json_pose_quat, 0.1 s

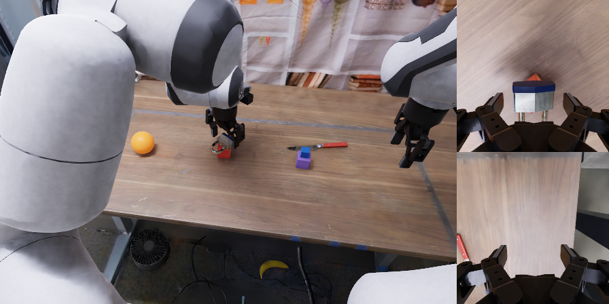R 430 -339 212, 0 0 -100, -100 0 0, 72. L 575 107 63, 1 1 -100, -55 -84 -1, 80. Camera -117 -2 703, 70 10 -70, 14 -99 0
{"right": {"position": [0.430, -0.339, 0.212], "rotation": [0.001, 0.706, -0.709, 0.001], "gripper": 0.072}, "left": {"position": [0.575, 0.107, 0.063], "rotation": [0.004, -0.959, 0.285, -0.002], "gripper": 0.080}}

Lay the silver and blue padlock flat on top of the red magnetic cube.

{"right": {"rotation": [0.002, 0.706, -0.709, 0.001]}, "left": {"position": [0.571, 0.108, 0.087], "rotation": [0.004, -0.959, 0.285, 0.003]}}
